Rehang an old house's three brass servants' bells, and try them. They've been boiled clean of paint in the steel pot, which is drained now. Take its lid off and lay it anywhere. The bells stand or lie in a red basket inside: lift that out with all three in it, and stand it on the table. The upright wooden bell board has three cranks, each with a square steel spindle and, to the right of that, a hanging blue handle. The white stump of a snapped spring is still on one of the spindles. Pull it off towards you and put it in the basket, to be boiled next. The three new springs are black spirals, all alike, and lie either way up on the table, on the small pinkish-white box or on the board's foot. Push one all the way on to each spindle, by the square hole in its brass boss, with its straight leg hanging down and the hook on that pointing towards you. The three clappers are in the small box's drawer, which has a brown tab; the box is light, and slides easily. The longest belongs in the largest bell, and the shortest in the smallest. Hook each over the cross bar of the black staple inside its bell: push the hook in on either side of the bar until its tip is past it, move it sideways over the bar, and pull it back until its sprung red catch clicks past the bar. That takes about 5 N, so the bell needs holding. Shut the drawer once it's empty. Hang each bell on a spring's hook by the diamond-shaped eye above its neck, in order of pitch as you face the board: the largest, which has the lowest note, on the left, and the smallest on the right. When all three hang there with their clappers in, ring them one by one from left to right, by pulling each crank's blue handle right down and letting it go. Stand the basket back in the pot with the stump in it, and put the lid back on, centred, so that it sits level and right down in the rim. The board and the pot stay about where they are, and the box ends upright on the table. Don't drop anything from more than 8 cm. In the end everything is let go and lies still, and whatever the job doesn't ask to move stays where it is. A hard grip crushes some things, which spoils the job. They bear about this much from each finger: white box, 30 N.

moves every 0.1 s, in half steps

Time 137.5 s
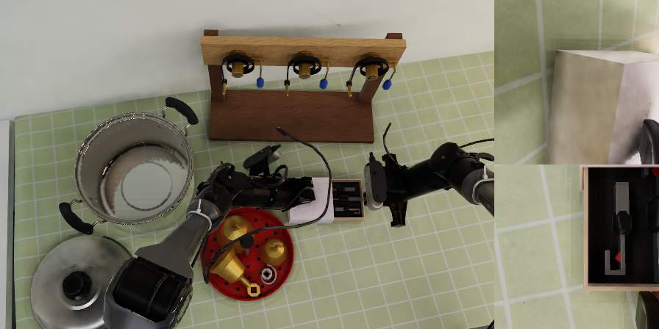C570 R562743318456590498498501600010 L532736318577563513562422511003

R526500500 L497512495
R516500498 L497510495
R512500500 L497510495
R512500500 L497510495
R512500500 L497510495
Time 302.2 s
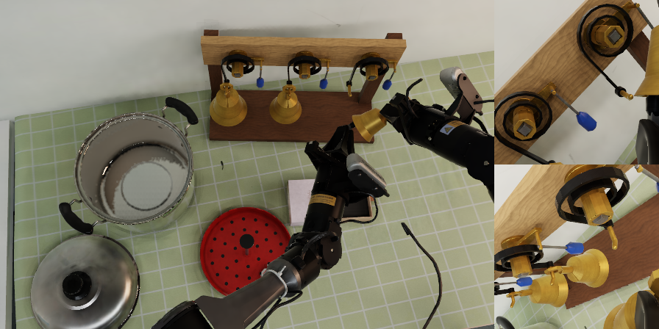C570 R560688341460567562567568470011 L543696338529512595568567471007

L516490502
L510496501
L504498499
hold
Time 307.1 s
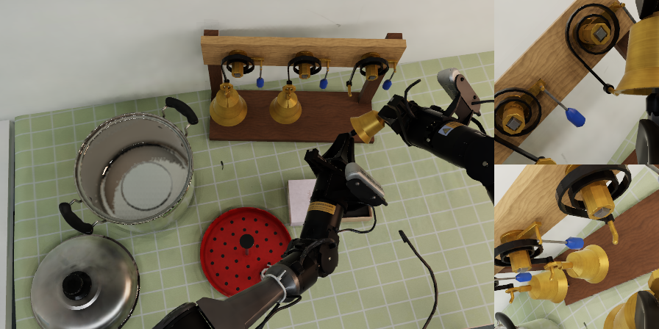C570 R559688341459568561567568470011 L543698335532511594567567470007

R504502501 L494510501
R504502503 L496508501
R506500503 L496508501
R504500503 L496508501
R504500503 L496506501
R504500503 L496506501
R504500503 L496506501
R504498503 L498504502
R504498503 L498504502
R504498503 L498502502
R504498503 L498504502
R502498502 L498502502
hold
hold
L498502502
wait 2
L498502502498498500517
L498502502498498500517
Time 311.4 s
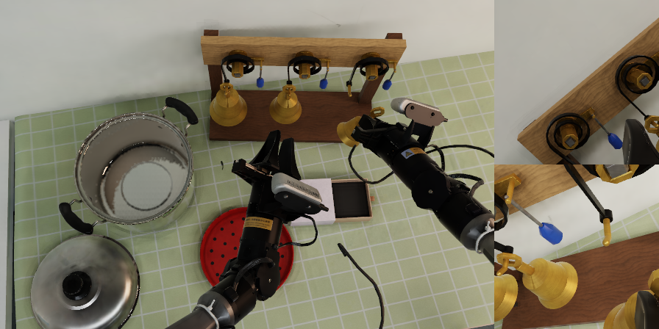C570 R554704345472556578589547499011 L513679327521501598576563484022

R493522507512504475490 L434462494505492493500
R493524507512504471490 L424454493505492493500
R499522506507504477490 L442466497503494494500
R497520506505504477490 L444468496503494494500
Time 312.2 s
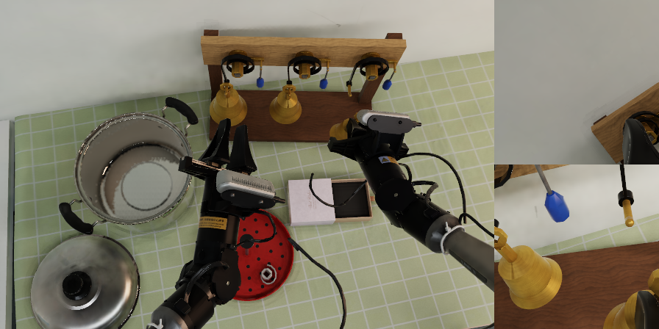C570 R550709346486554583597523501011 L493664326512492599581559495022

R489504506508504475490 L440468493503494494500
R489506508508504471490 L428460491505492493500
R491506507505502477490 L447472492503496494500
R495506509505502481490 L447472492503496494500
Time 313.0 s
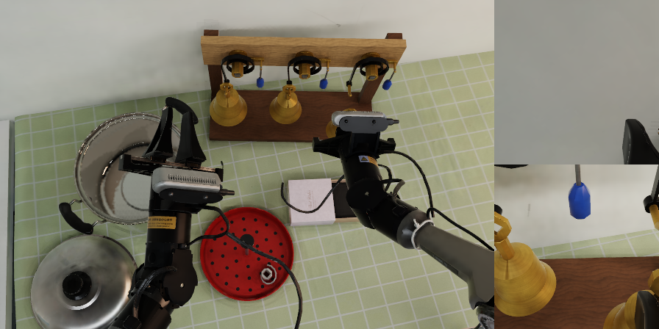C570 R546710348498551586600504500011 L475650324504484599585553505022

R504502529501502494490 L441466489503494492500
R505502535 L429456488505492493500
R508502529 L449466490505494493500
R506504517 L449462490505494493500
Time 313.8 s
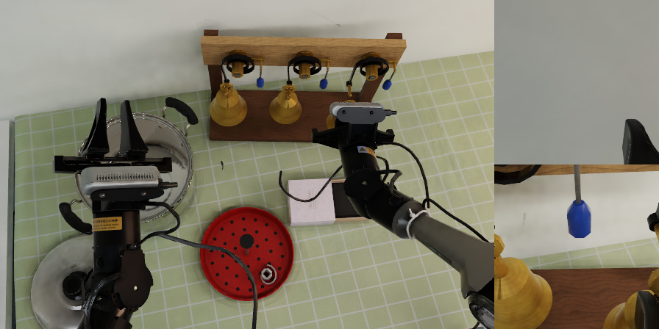C570 R547710353499550586600503500011 L456637321493478597587547517022

R501504504 L443458488505492493500
R501502504 L432452484507490491500
L451462487505494493500
L455466487505494493500
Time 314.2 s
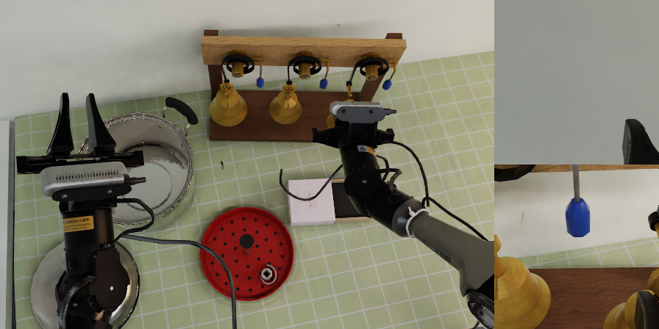C570 R547710353499551586600502500011 L447630319488475596587543523022

L459470488503494492500
L457470488503494492500
L461472488503494494500
L467478489503496494500
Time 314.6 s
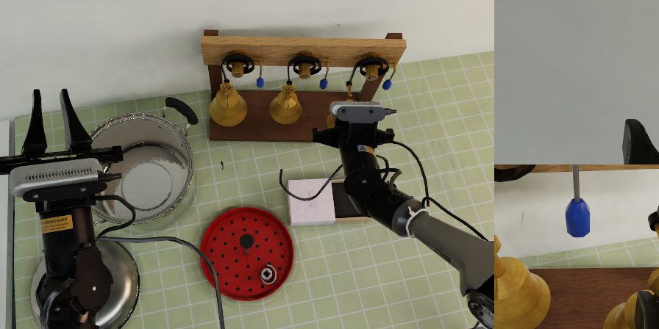C570 R547710353499551586600502500011 L441626318484473595587541527022

L479486493
L483488493
L485488494503498496500
L483488493
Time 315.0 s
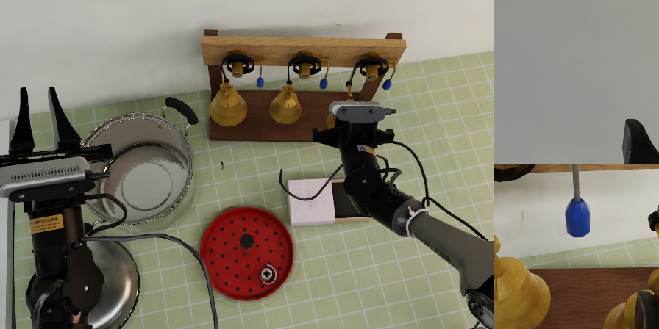C570 R547710353499551586600502500011 L438624317482473595587540528022

L483486493503496496500
L481486493
L481488493
L485494494
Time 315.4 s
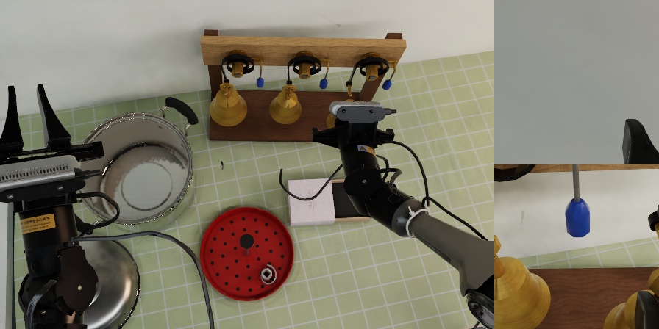C570 R547710353499551586600502500011 L436622317481472594587539530022

L493496495
L497498495
L495498495
L495498495
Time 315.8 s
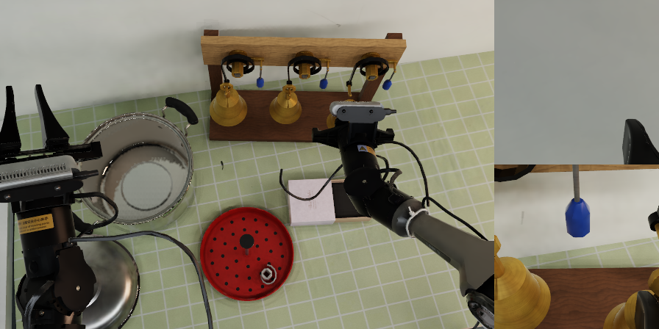C570 R547710353499551586600502500011 L436622317481472594587539529022

L497498495
L496498497
hold
hold
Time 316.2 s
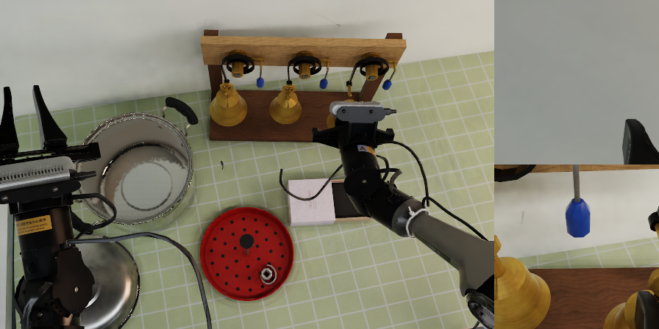C570 R547710353499551586600502500011 L435622316481472594587538530022

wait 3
R501502504
R503504508
R504504511
R504506511
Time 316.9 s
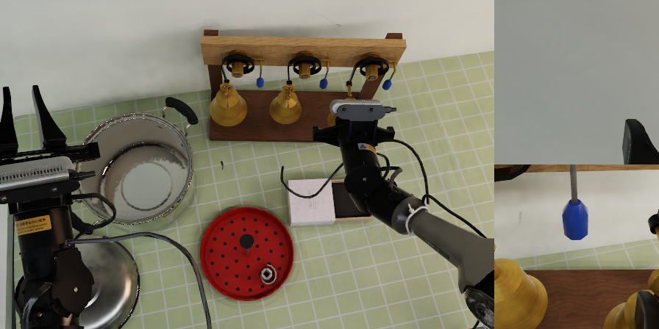C570 R547711354499551586600501500011 L435621316480472594588538530022

R503504507
R501502504
R499500506
R499500508
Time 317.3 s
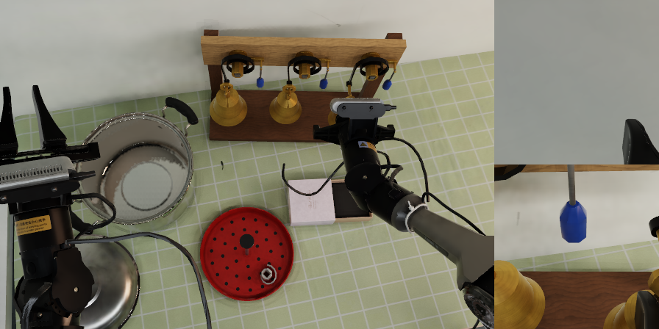C570 R548711356499551586600501501011 L435621316480472594588538530022

R501500510
R500502512
R502504514
R502504514
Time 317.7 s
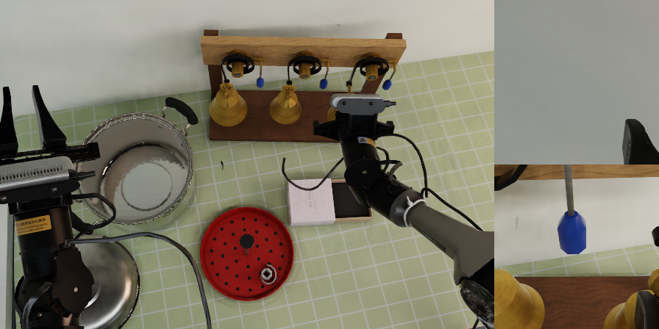C570 R548712358499551586600502500011 L435621316480472594588538530022

R500504514
R500504514
R499504508
R499502504
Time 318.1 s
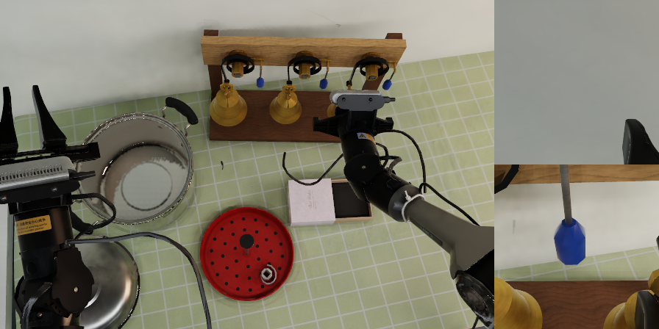C570 R548712360499551586600502500011 L435621316480472594588538530022

hold
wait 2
R501500506
R502500512500502502490
R502500510
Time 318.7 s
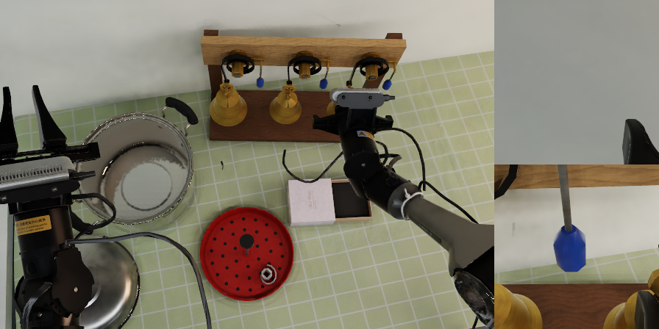C570 R548712361499551586600502500011 L435621316480472594588538530022

R501504508
R501510506
R499510504
R500504502
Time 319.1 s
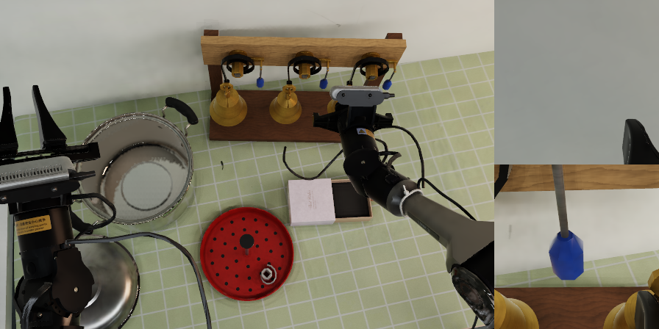C570 R548713362500551586600502500011 L435621316480472594588538530022

R498504500500502500516
R500504500500502500516
R500504498500502500512
R500506498
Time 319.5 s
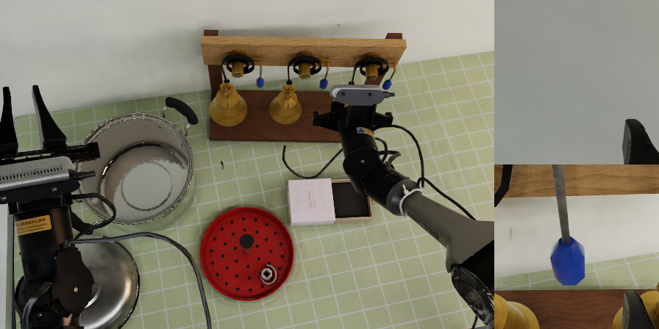C570 R548713363500550587600502499026 L435621316480472594588538530022

R500506498
R498506498
R500506498
R500506498
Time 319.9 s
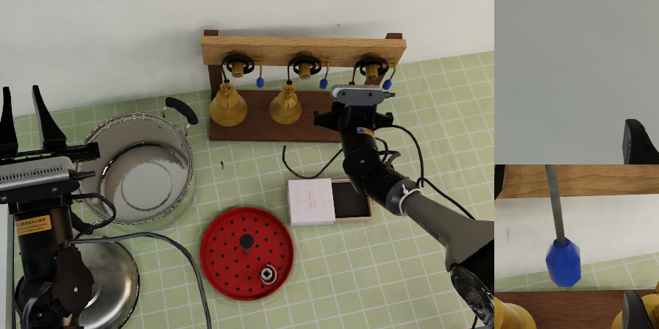C570 R548713363501550587600502498026 L435621316480472594588538530022

R500504498
R500504498
R498504498
R498504498
hold
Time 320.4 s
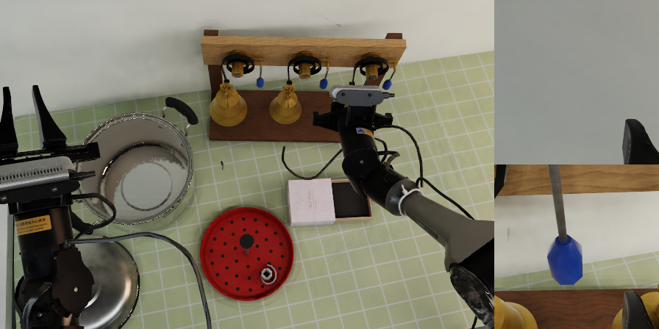C570 R548713363500550587600502498026 L435621316480472594588538530022

hold
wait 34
R500494476 L518522503497504495500
R497488451 L535542507495508495500
R498482443498496502500 L549562509491510495500
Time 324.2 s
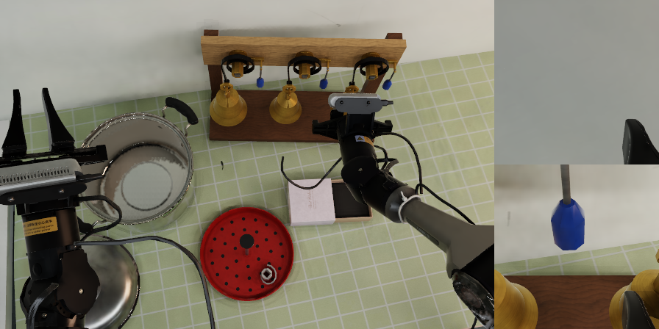C570 R548714358501551586600500500026 L438625317483474595589537526022

R499476449500494502500 L555574510487512494500
R502476458500492502500 L555576510487512494500
R502482470500494502500 L542558506490508497500
R503490478496488497500 L544554506490508497485
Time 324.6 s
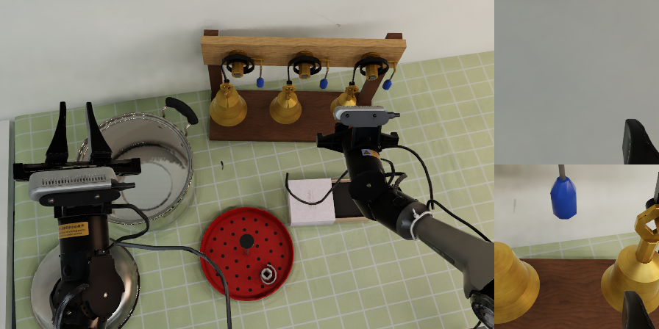C570 R549712351499552585600500501026 L447635318489481597592535518018

R503496482495480495500 L549560509488508496485
R502502484491472493500 L557572510486510496494
R506500489493478495500 L545562511488508498500
R505498491495476493500 L547566513486508498500
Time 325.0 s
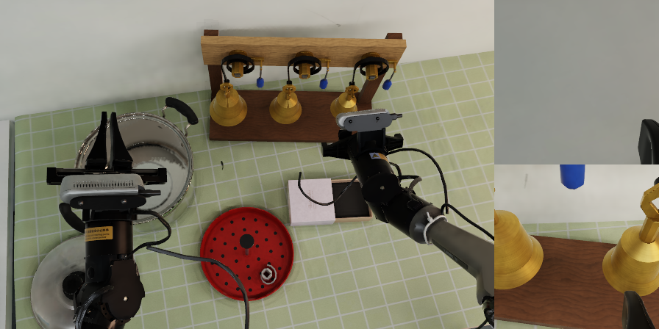C570 R550714348491557582599497512026 L455643318494486599594533511003

R506500489495474493500 L553570514484508498500
R506502485493470491500 L561578513482510495500
R504500488495474493500 L547566511486506498500
R504500486493474493494 L547566509486506498500
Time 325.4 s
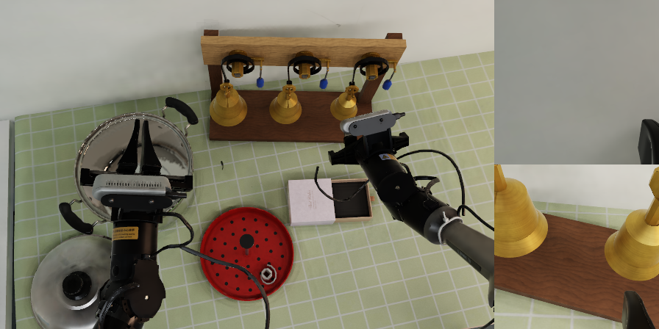C570 R551715346483561578597494525025 L464652320499493600595530503003

R506502485493474491494 L553570508486506498500
R507504483493470491500 L560580507484508498500
R504502484495476495500 L548568505486506500500
R504502484495474493500 L548566503486506498500
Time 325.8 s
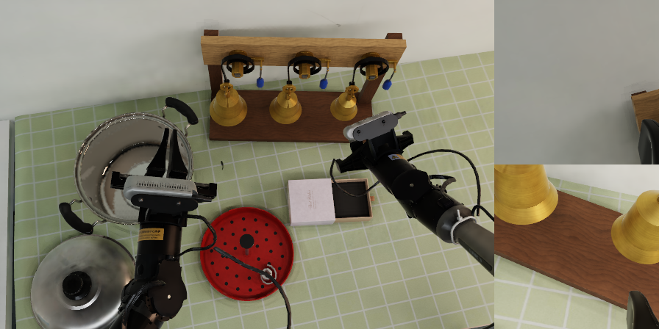C570 R553717344477565572592490539021 L472661320503499600596528497003

R507502483493474493500 L552570504486508496500
R509506481493472493500 L558580503484508496500
R506502485495476495500 L546568501486506498500
R507502483495474493500 L549566499486506498500
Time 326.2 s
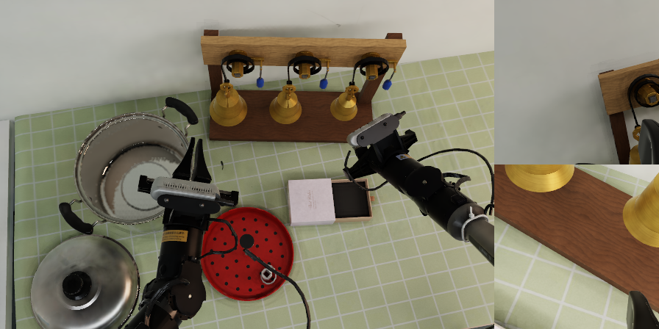C570 R554719342470569566585488551020 L481670320508506599596525491003

R509502483495474495500 L555566500486506498500
R509504479493472495500 L563576499484506496500
R507500483495476495500 L549562499486504498500
R507502481495474495500 L549560499488504498500
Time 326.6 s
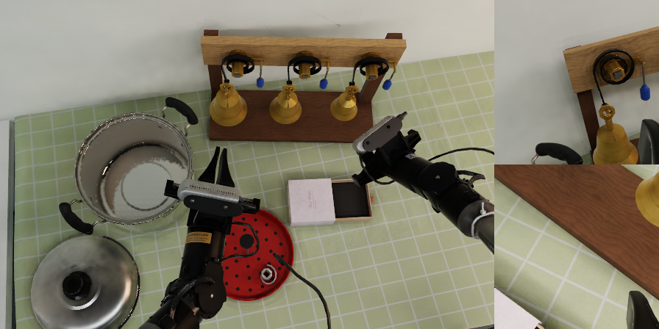C570 R556721339465573559578488561020 L489680320512513598596523485003

R507504481495472493500 L555560500488504496500
R509506479493470493500 L565564499486506496500
R507504483495474493500 L553550500488504496500
R509504483495474493500 L553550500488504496500
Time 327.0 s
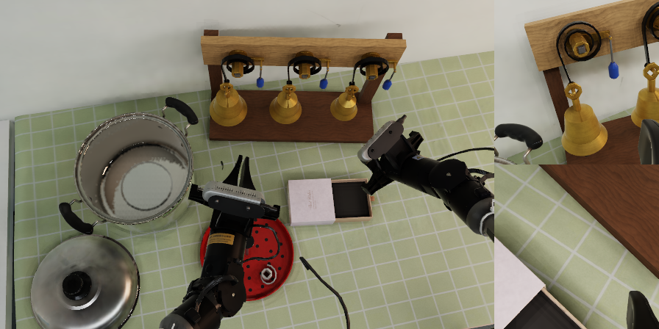C570 R558724336461577551569488571020 L498688320515520597596519481003

R508504485495472493500 L559554499488502496500
R511506483493470493500 L567560498486504496500
R508506487495474495500 L553550496490504497500
R508508487493474495500 L551552495490504497500
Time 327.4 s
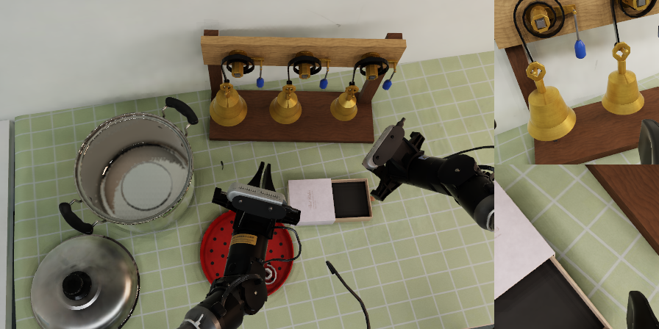C570 R560725333458580542558488581020 L508696320518526595596515477003

R510508485493472495500 L553558494488504496500
R513510484493470493500 L562566491488504496500
R510508485495476495500 L548554491490504497500
R511508483493474495500 L542558488490504497500
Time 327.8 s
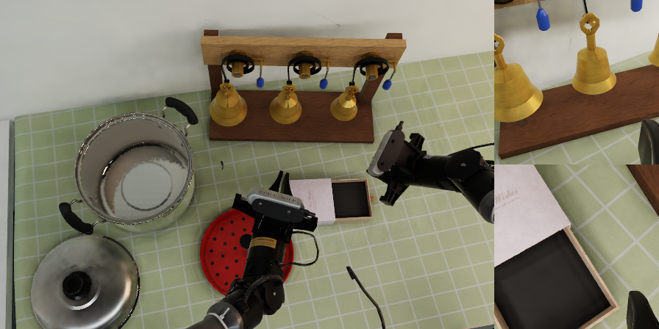C570 R562728331456583533546489588020 L516705319521531593596511474003

R513510482491470495500 L542566486490506497500
R517512480491466493500 L547574485488508496500
R520514477491464493500 L539580482488510496500
R520512477491466493500 L529574482488510496500
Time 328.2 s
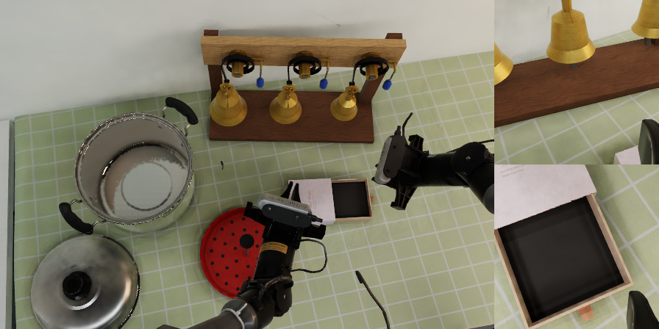C570 R565730327455587522531492595020 L521716317525537590596506471003

R517510480493470495500 L521568481490510497500
R513506484492476497500 L515562480490510499500
R515508482492476497500 L509556479492508499500
R515508482493474495500 L507548481492508501500
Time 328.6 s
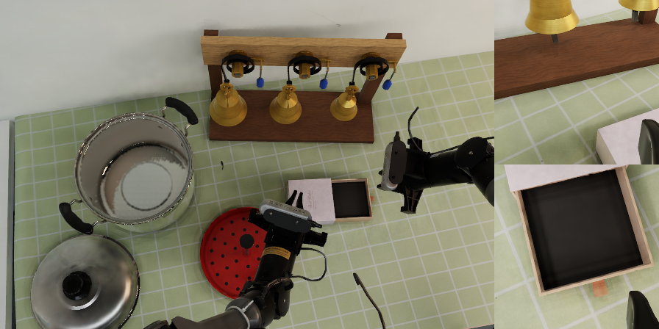C570 R567733324455589512517495598020 L524724315529540587595501468003

R515508482493474495500 L504544484492506501500
R515506484492478497500 L502538486494506501500
R512502490494484497500 L500532488495504503500
R510502489494484499500 L499526490495504503500
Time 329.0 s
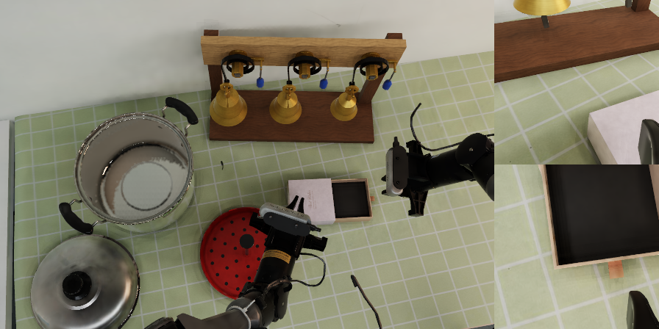C570 R569734322457590505507498600020 L525727314532541585594498466003

R510502489494482497500 L497520492497504506500
R512504488492480497500 L497518492497502506500
R512504488492482497500 L497518492497502506500
R510502489494488499500 L497518493499502506500
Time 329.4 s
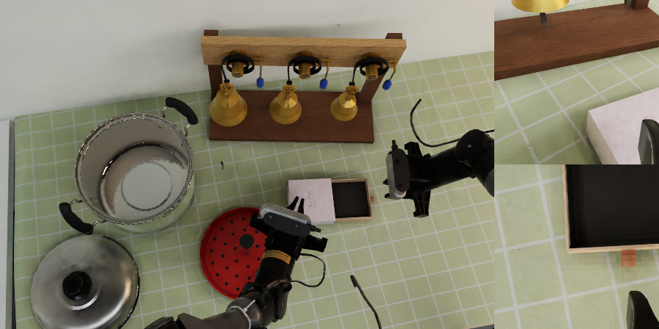C570 R571736321459591499498501600020 L525728313532542585594499465003

R505498493498492502500 L497514495
R503496496 L497510495
R502496498
R500496498
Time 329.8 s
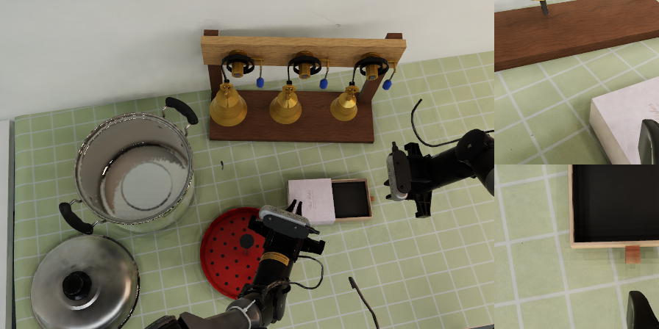C570 R571736320459591498496500600020 L524730312531543584594500465003

R501496496 L500496502
R500496498 L500496502
R500496500
hold
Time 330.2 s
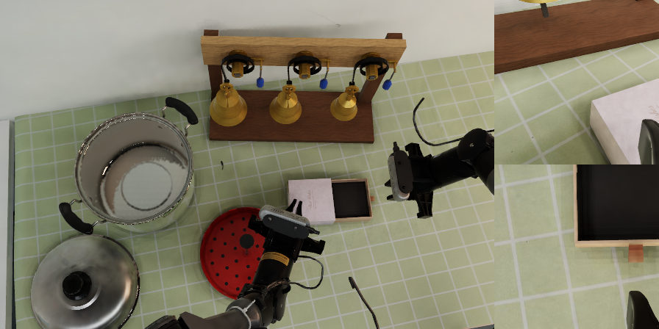C570 R571735320459591497495501600020 L524730313531543585594500465003

hold
hold
hold
L506512515
L514524530
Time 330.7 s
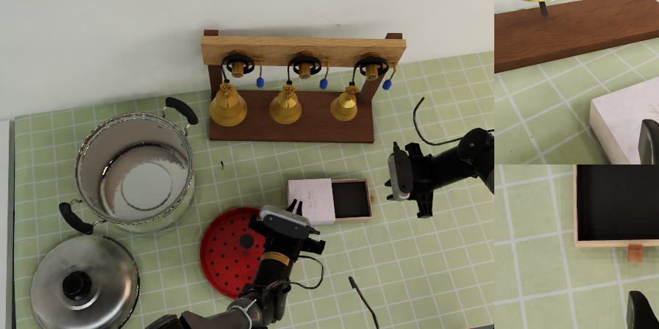C570 R571735320458591497495501600020 L524731313531543585594501465003

L515528533
L512524526
L508524515
L505524509
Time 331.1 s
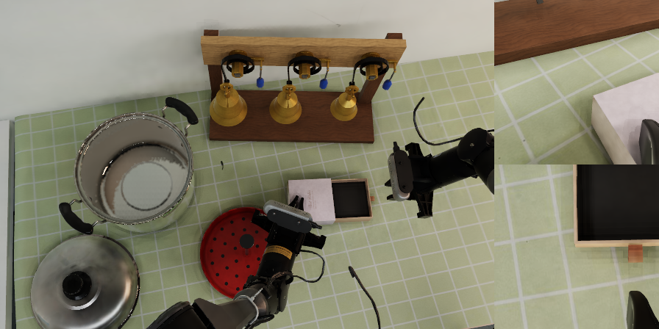C570 R571735320458591497495501600020 L526737316531543584593502464003

R485512494502500500500 L503512507
R471526488504498501500 L503508505
R468538487 L502510502
R467542489 L502510502
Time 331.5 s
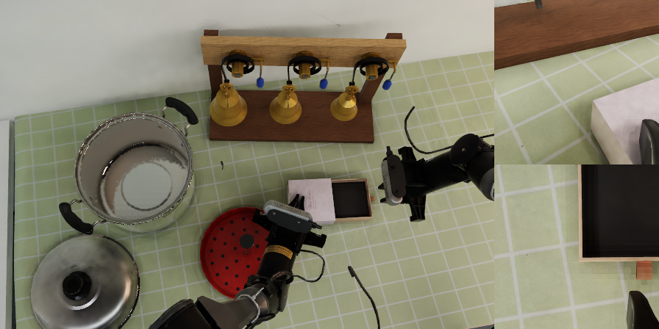C570 R568738319458591498495500600020 L526737317532541585593502464003

R471536494 L502508500
R472530496 L500510500
R458518494502500498500 L500510500
R446510494 L500508500
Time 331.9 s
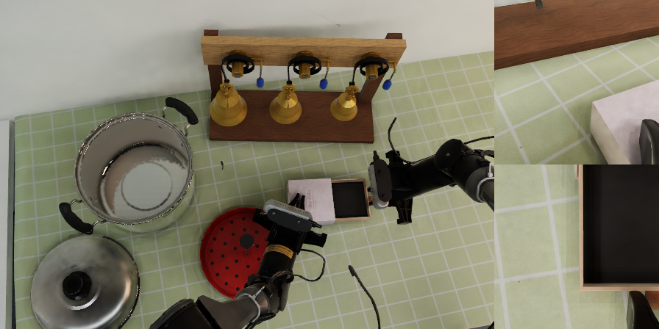C570 R563742319458591498493499600020 L526737318532541585594501465003

R434506492 L500508498
R430506492 L498508498
R432504494 L498508498
R436502497 L498508498
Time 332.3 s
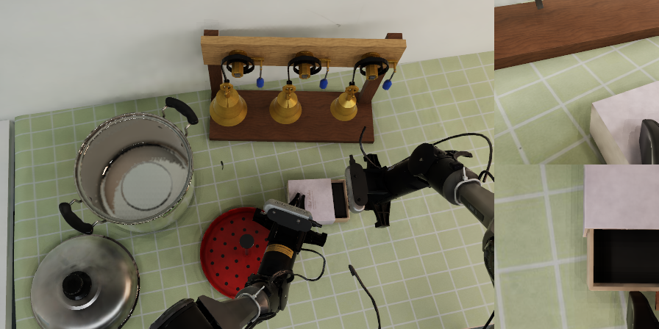C570 R552743317458591497492499600020 L526737318532541585594501465003

R447500500 L498508498
R459500502 L500506498
R467500501 L498506498
R471500502 L498506498
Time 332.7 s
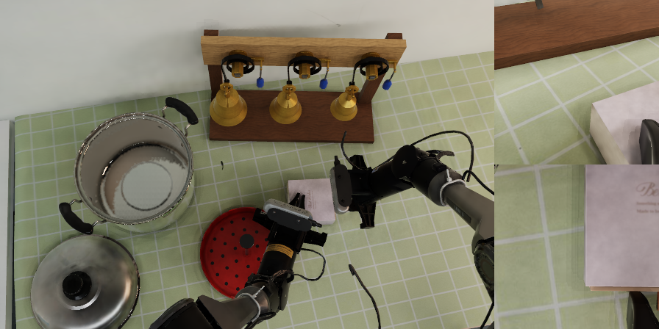C570 R546743316459591497493500600020 L526737318532541585594500465003

R481500503 L500506498
R487500504 L498504498
R501480504 L501492494
R511464506 L503482492
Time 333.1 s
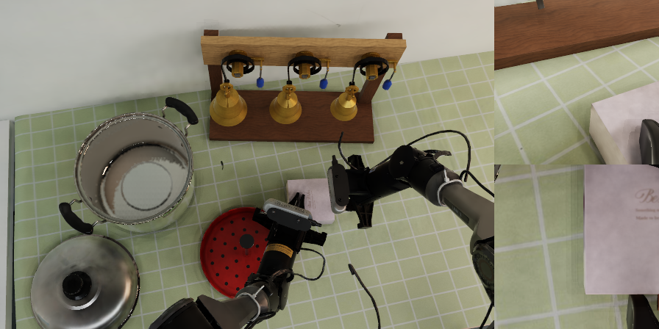C570 R545742316459591497494500600020 L526737318532541585594500465003

R514460504 L503480492
R520452503 L496470483
R528448502 L494460475
R522460501 L494458473
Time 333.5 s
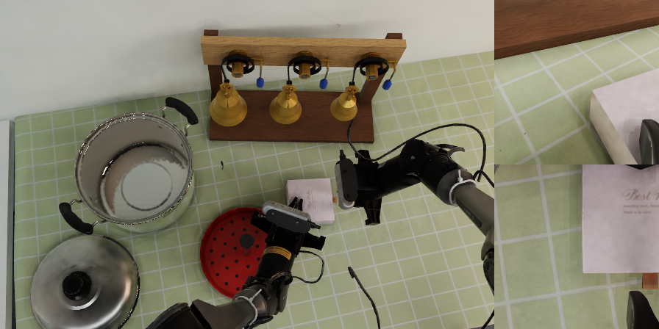C570 R548736317458591497494500600020 L525737315531546583594501465003

R512476502 L497454481507500497500
R506488501 L500450488509500495500
R504492503 L501448492511500494500
R504492503 L501446494511500494500
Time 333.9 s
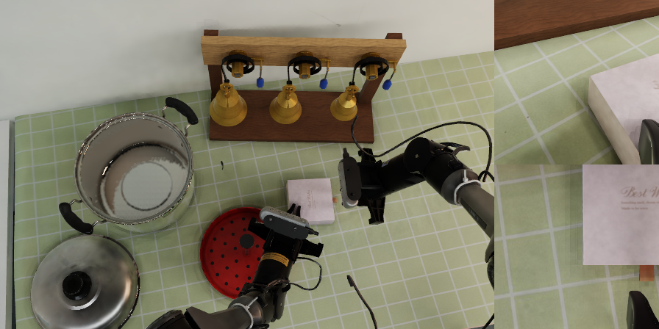C570 R549735317458591497494500600020 L524736311531548582593500464003

R504490503 L502450500511500494500
R502492502 L504452503513498496500
R502494502 L505456505513498496500
L505456507513498496500
